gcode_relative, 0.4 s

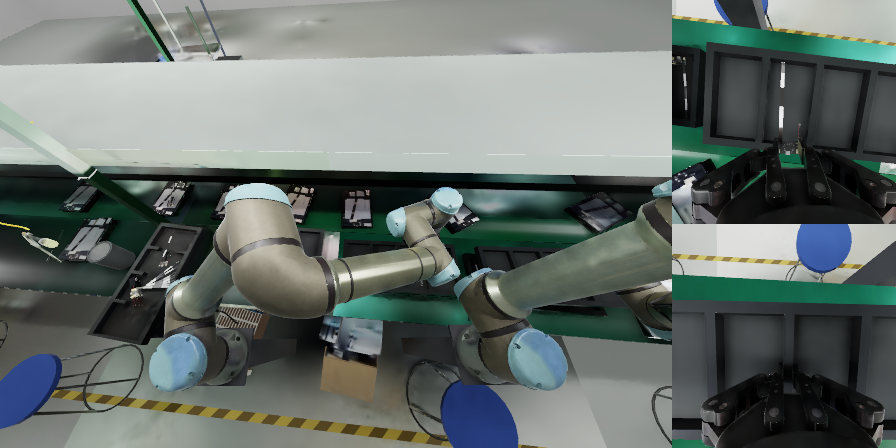R 244 -758 114, 0 0 -100, 6 100 0, 15. L 366 -273 145, 0 0 -100, -2 100 0, 32. Camera 43 9 916, 49 4 -87, -1 -100 -5

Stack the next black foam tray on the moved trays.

T1 G91 G1 X7.9 Y74.8 Z31.4 A0.0 B0.0 C0.0 S0.1
T2 G91 G1 X0.9 Y30.7 Z86.3 A0.0 B0.0 C0.0 S0.4
